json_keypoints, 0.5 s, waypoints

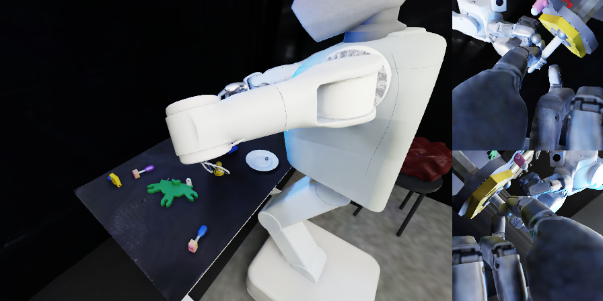R 502 -26 183, -23 84 -50, -97 -26 0, 11, tips -43 -84 197, -42 -103 197, -26 -75 100, -5 -78 93, 13 -85 83. L 481 50 193, 23 -84 -49, 97 25 2, 20, tips -42 81 194, -41 108 194, -25 77 99, -4 79 94, 15 84 84. Camera -80 660 622, 51 -60 -62, -77 -64 0
{"right": {"points": [529.2, -126.0, 242.3, 517.2, -21.5, 182.6, 486.9, -29.6, 182.6], "thumb": [-42.7, -84.1, 197.3], "index": [-41.6, -103.3, 197.3], "middle": [-25.6, -75.4, 100.2], "ring": [-4.6, -77.8, 93.4], "little": [13.5, -84.6, 83.3]}, "left": {"points": [453.6, 150.4, 252.4, 500.2, 54.7, 193.5, 461.9, 44.7, 192.9], "thumb": [-41.7, 81.0, 194.5], "index": [-41.1, 108.0, 194.5], "middle": [-24.6, 76.6, 99.3], "ring": [-4.4, 78.7, 94.3], "little": [14.9, 84.1, 84.1]}}

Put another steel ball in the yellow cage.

{"right": {"points": [527.7, -124.1, 237.2, 511.4, -20.9, 177.2, 492.1, -26.0, 177.1], "middle": [-25.7, -75.5, 100.1], "little": [13.4, -84.7, 83.3]}, "left": {"points": [453.8, 150.4, 252.5, 501.2, 55.0, 193.5, 461.2, 44.5, 192.9], "thumb": [-41.6, 81.3, 194.3], "index": [-41.0, 107.7, 194.4]}}
